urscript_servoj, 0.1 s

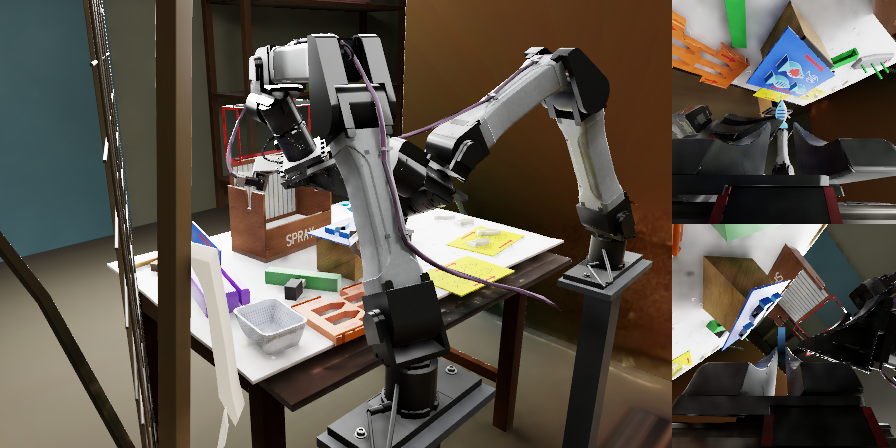R joints 71 118 87 -28 60 -76, 299 61 162, 90 -3 -43, 35 64 69, 11. L joints -18 119 116 -85 28 -64, 336 86 186, -11 -45 -88, 72 -65 24, 36. Camera -345 777 427, 68 -67 -31, -71 -71 -1
servoj([1.2410, 2.0666, 1.5271, -0.4805, 1.0421, -1.3217]) # right
rq_move(222) # right
servoj([-0.3166, 2.0817, 2.0218, -1.4749, 0.4851, -1.1097]) # left
rq_move(149) # left

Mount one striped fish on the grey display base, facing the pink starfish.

servoj([1.2603, 2.0600, 1.5390, -0.5237, 1.0534, -1.2882]) # right
rq_move(249) # right
servoj([-0.3166, 2.0817, 2.0218, -1.4749, 0.4863, -1.1094]) # left
rq_move(150) # left
